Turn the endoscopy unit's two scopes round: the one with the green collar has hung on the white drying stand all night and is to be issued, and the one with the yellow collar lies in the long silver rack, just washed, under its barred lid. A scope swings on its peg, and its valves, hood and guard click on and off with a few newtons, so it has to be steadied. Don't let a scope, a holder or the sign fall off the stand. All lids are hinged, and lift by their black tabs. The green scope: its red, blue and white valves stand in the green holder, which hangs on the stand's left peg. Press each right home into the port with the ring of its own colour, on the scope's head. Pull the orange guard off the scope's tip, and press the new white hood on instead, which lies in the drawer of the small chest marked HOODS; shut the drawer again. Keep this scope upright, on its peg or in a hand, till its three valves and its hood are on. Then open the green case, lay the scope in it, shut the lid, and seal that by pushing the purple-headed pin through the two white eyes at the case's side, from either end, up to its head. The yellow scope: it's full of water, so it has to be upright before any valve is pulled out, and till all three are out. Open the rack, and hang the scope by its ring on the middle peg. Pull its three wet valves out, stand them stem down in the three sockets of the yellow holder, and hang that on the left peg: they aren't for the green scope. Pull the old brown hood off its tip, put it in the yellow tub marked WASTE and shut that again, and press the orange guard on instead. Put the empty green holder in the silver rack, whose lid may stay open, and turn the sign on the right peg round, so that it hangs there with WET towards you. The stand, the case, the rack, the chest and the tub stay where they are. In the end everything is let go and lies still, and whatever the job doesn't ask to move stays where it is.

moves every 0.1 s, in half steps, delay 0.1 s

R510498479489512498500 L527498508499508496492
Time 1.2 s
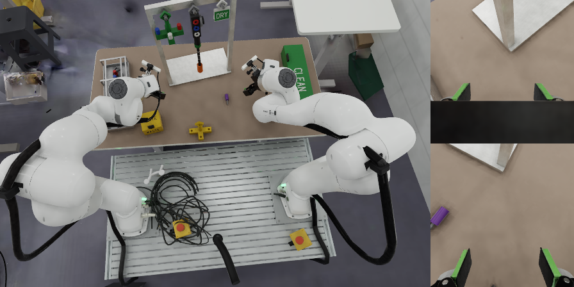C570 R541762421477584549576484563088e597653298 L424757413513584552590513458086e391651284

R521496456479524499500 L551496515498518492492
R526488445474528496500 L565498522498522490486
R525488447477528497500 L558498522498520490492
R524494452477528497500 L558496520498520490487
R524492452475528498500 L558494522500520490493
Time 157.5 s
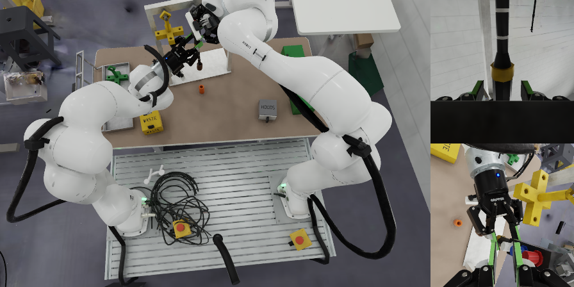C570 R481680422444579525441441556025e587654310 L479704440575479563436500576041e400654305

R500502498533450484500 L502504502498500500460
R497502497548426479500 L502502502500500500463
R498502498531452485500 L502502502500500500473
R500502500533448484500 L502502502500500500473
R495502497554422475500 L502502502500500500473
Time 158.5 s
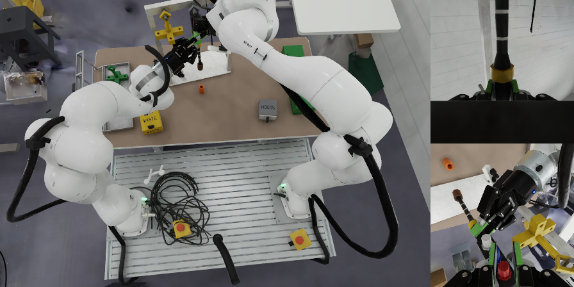C570 R481680422445580524417449477025e587654312 L479704441575479563436500576026e400654305

hold
R494502518500498498500
R491502541
R487502550
R489500541
R493496516500498498475
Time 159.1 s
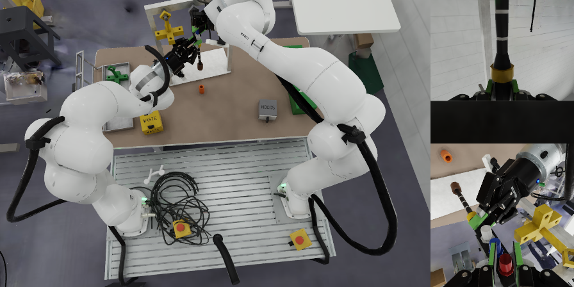C570 R479681431445580523417450476024e585655318 L479704441575479563436500577026e400654305

R497498503500498498475
R500500498500498498478
R500500498500500498483
R500500498500500500483
R498500498500500500483
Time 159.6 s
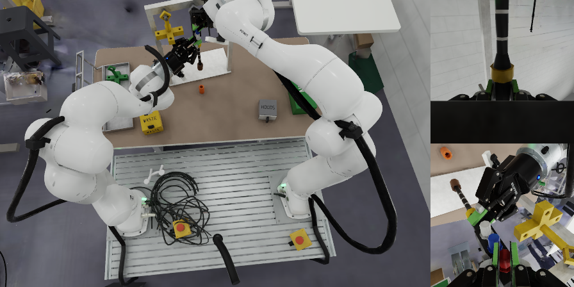C570 R479681431445580523417450476017e585655319 L479704440575479563436500577026e400654305

R500500498
hold
R502500489
R504500481
R511500459
R515500447
R511500467476538512490
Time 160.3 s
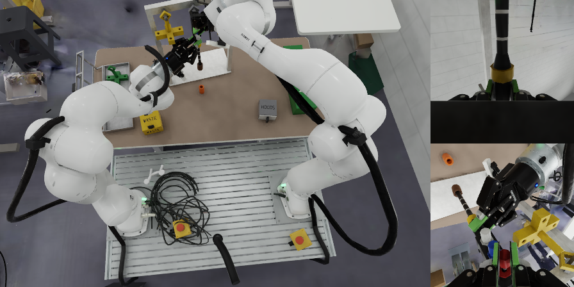C570 R480680423445581522417450476017e586654316 L479704440575479563436500577026e400654305

R505502495450574522490
R498504511444584525490
R499500506446582523490
R500496500468550513490
R500498500468552513490
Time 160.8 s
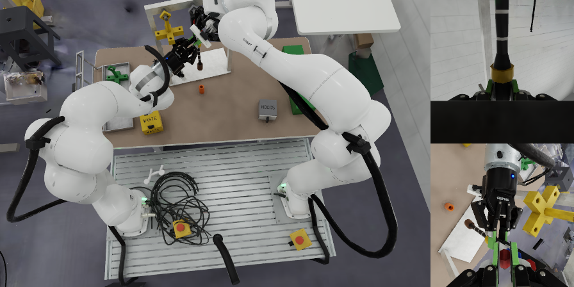C570 R481681422445580523436442550017e587654312 L479704440575479563436500577026e400654305

R503500503450576522490
R500500502446582525490
R500498502468548513490
R500498502468550513490
R500498502450576522490
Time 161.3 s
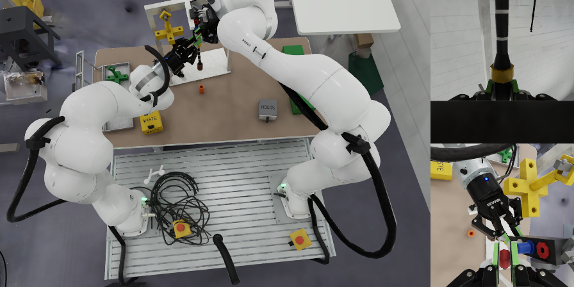C570 R481681422445580524500471596017e587654312 L479704440575479563436500576026e400654305

R500498502444586525490
R500498502446582523490
R501500504468550513490
R501500504466552514490
R499500504450576524490
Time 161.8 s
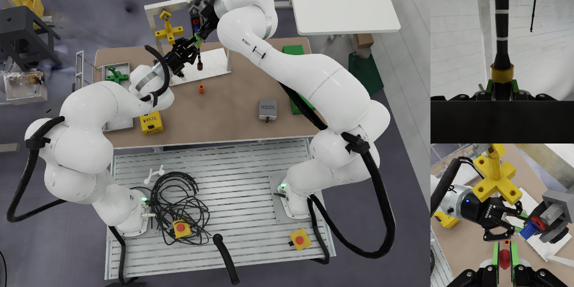C570 R481681422446580525561517577017e586654312 L479704440575479563436500576026e400654305

R501500504444584525490
R469494501482558510490
R441490501517532492490
R448494497519516492490
R463498506517514492490
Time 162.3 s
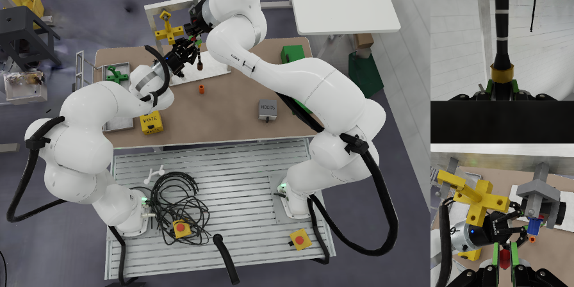C570 R472680421455580540585525547017e584654313 L479704440575479563436500576026e400654305

R461492519523520491490
R428490500531524491490
R436492500531524493490
R454490513532522497490
R451490509533520499490
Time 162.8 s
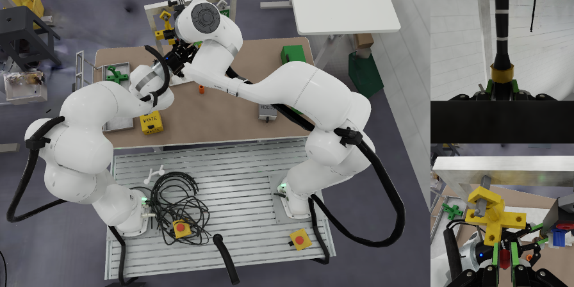C570 R458678422470567567594508534017e579656318 L479704440575479563436500576026e400654305

R454490504535520500490
R456490506535520500490
R474494504521510501490
R477496505517508502490
R481490506521512501490
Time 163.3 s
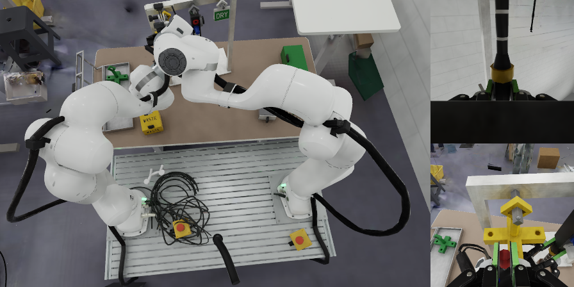C570 R450676423479549584597502523017e573659323 L479704440575479563436500576026e400654305

R469496499523512501490
R480500501513506501490
R492492508511504502490
R489494505513506501490
R482498500513506501490
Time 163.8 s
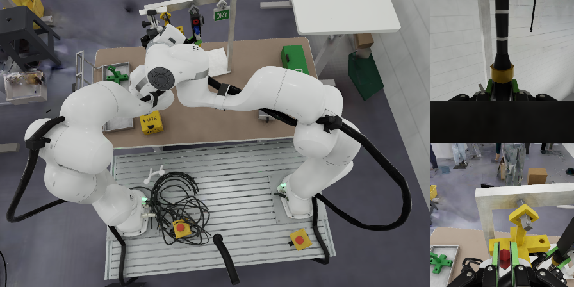C570 R445675422485538591599500517017e569661325 L479704440575479563436500576026e400654305

R482500502512506499490
R487494505513506501490
R486498501511506502490
R490498500506502501490
R497498503
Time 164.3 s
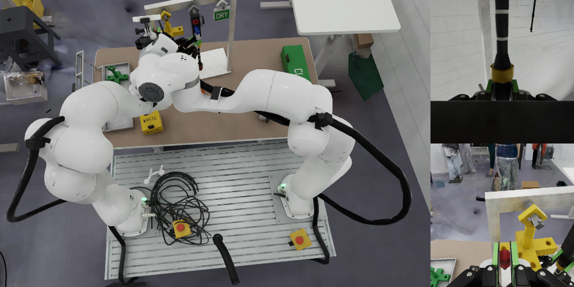C570 R443675423488531595599499513017e565663327 L479704440575479563436500576026e400654305

hold
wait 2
R498502517
R495504534
R491506543
R490504537
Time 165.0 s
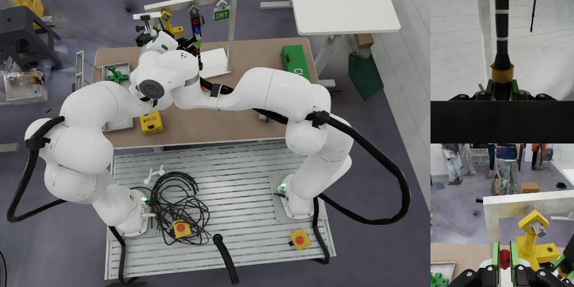C570 R442675428488530595599499513017e564664329 L479704440575479563436500576026e400654305

R494500520
R496500511
R496504511
R496512509
R497516505
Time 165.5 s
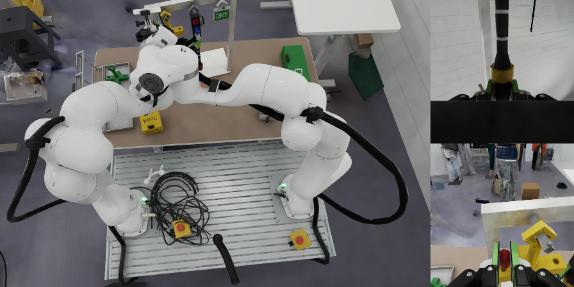C570 R442677432488530595599499513017e563666331 L479704441575479563436500576026e400654305

R498514500
R500512500
R500514500
R500516500
R500510500
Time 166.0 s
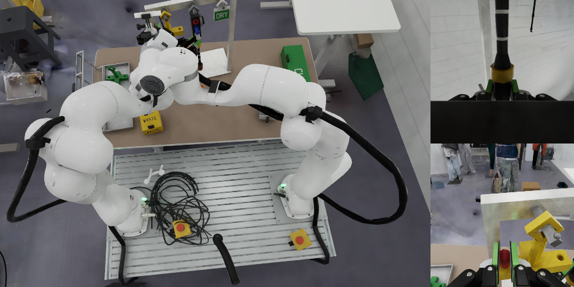C570 R442681432488530595599499513017e563666332 L479704440575479563436500576026e400654305

hold
hold
hold
hold
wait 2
R500500500498500500514
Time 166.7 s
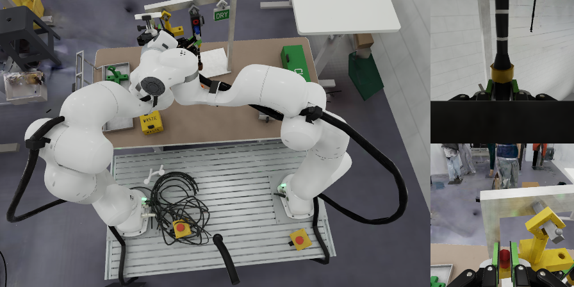C570 R442681432488530595599499513017e563666332 L479704441575479563436500576026e400654305

R500500500498500500508
R500500500500500500508
hold
R502490475
R507482449
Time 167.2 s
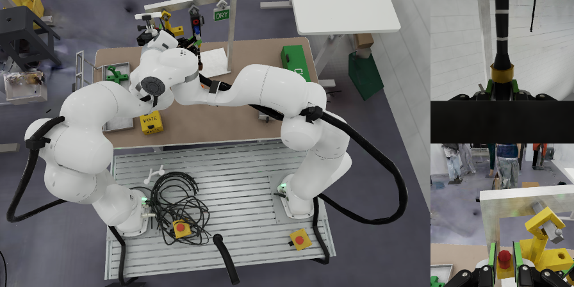C570 R441679429487530595599499513025e565664329 L479704441575479563436500576026e400654305

R520482444494496499500
R530492458490494500500
R544502488482484502500
R552508494476478501500
R563508498472476502500
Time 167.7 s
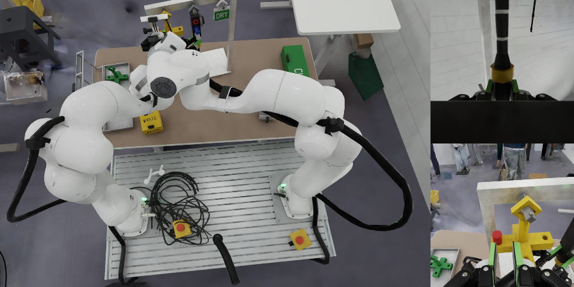C570 R451678422476543587597503525025e575658319 L479704441575479563436500576026e400654305

R558508495472476502500
R556514493472476502500
R557514497474478502500
R557518497472478502500
R553520498472478502500
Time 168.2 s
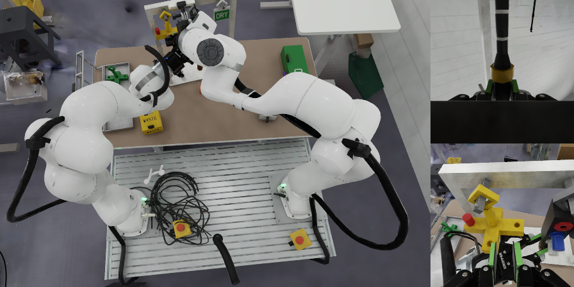C570 R467681422459562567590514542025e585654309 L479704441575479563436500576026e400654305

R549520501474478504500
R539520501476482503500
R531518499480486502500
R514508497490492500500
R512506497492494500500
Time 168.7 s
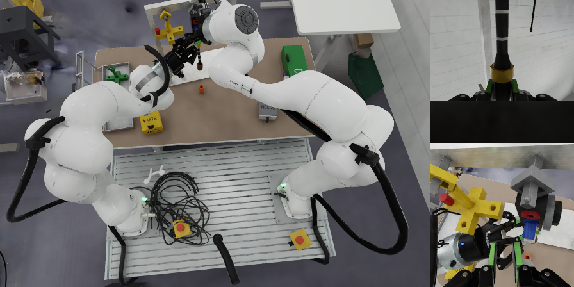C570 R475685423451570551584523549025e589653306 L479704441575479563436500576026e400654305

R514510497490494500500
R519508502490492502500
R512506499492494502500
R507506496494494499500
R510506500494494499500
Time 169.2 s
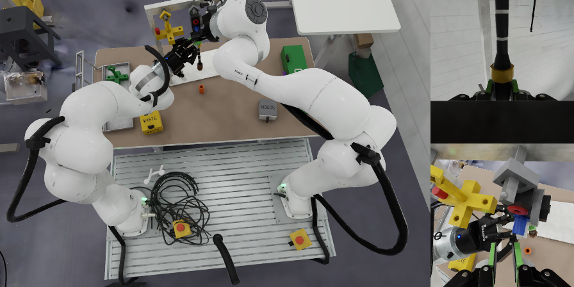C570 R479687423448573544582528551025e590653306 L479704441575479563436500576026e400654305

R510504500492494502500
R510506500494496501500
R502504498520464481500
R497502495547430463500
R498500498553422461500
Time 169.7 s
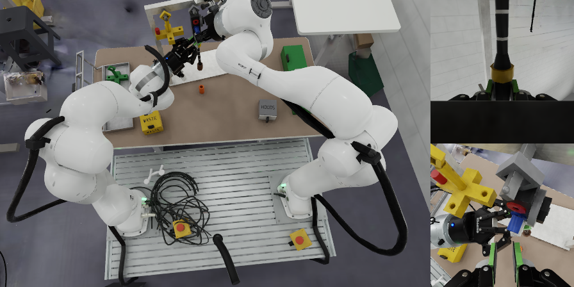C570 R481688423447575540566507575025e590653307 L479704441575479563436500576026e400654305

R500500502555422461500
R498502500557422460500
R498502498555422461500
R500502500555422461500
R502500500556420459500
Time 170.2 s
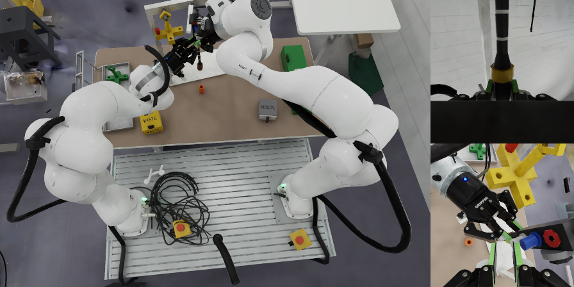C570 R481687424445574539493449586025e591653307 L479704441575479563436500576026e400654305

R500502498556420459500
R500502498556420459500
R500502500557420460500
R500502498557420460500
R500502498555422461500
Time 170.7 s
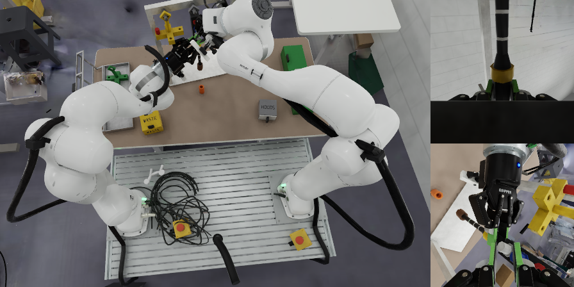C570 R481687424445575538423438511025e592653308 L479704441575479563436500576026e400654305

R500502498534452476500
R500500500534452476500
R498502498525464482500
R500502498505490495500
hold
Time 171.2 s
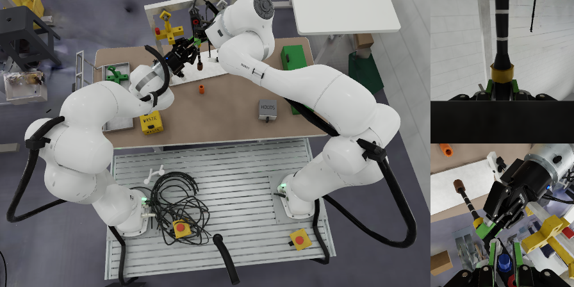C570 R481687424445575538416450477025e593653308 L479704441575479563436500576026e400654305

R497500497
hold
hold
hold
hold
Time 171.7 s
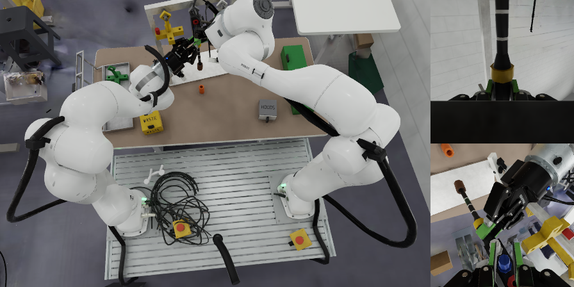C570 R481687424446575537416451476025e592653309 L479704441575479563436500576026e400654305

hold
R494500520
R488500540498498502500
R489500541
R494500526
R496496511
R497498515
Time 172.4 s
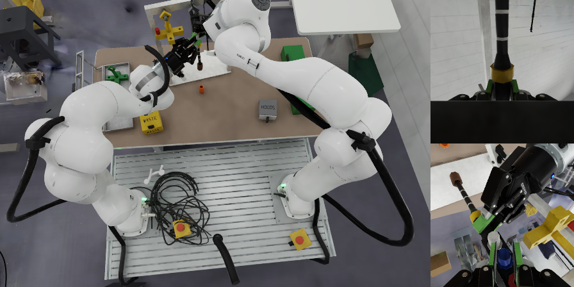C570 R479687431445575537417450476025e589654314 L479704441575479563436500576026e400654305

R497500513500498500476
R497500507500498500476
R500498498498500500478
R502498498498500500483
R502498498500500500483
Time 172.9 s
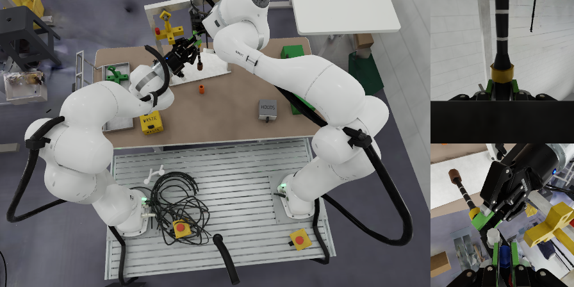C570 R478688433445575536417450476017e588654315 L479704440575479563436500576026e400654305

R500500498500500500483
R500498498
hold
R502498491
R505498487
R506500480
R506500480
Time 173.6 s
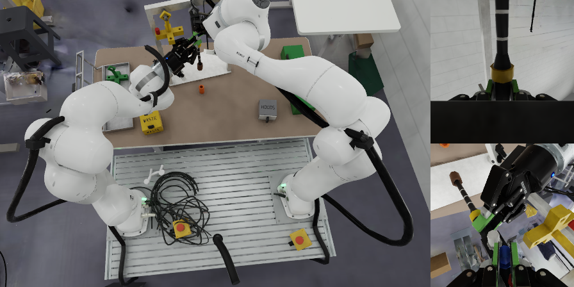C570 R479687430445575536417450476017e589654313 L479704440575479563436500576026e400654305

R508500472
R512502462
R509504475477534516490
R503504495454566533490
R497504507449574536490
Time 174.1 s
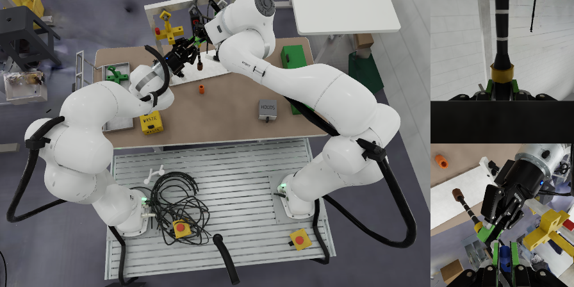C570 R481687424444575536425436516017e592653308 L479704440575479563436500576026e400654305

R497504503447574537490
R498502502446574535490
R500502502446574535490
R498502502446574535490
R498502502446574535490
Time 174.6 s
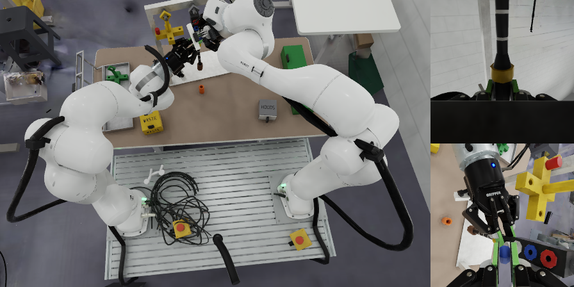C570 R481687424444574537479444580017e592653308 L479704440575479563436500576026e400654305

R498502502446574535490
R498502502447574537490
R498502502447574537490
R499502504448572534490
R499502504446572535490
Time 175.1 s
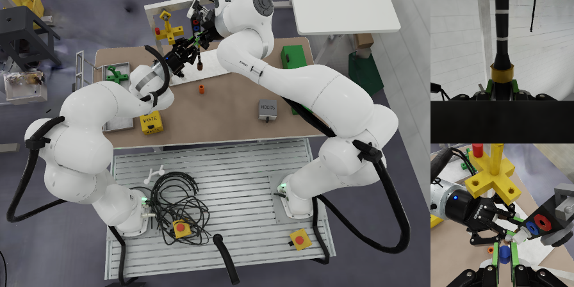C570 R481687424445574538560503580017e590653308 L479704440575479563436500576026e400654305

R498502502447574537490
R472488504481552517490
R452476505513526493490
R455482502512514491490
R477488516515514495490
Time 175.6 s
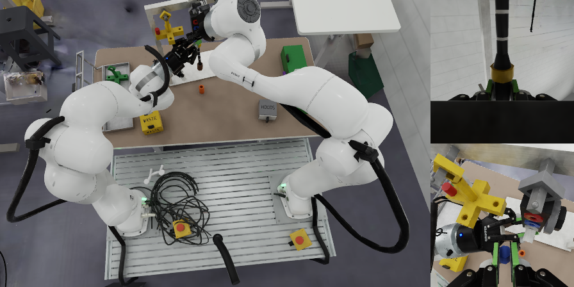C570 R474683424454573550582514555017e588653308 L479704440575479563436500576026e400654305

R480482519522518497490
R462482505529520500490
R474486510529520502490
R486488520530520504490
R482488512530518504490
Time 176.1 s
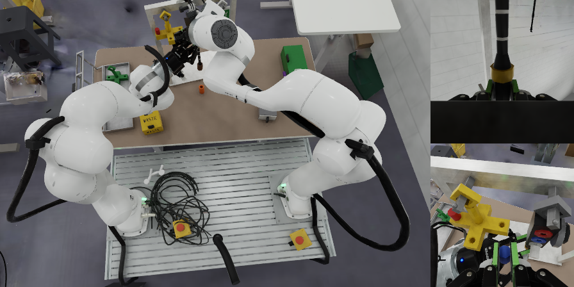C570 R468679426463559572590503544017e585654309 L479704440575479563436500576026e400654305

R482488510530516506490
R482486512530516506490
R490496510517510502490
R495500505504504501490
R501498504
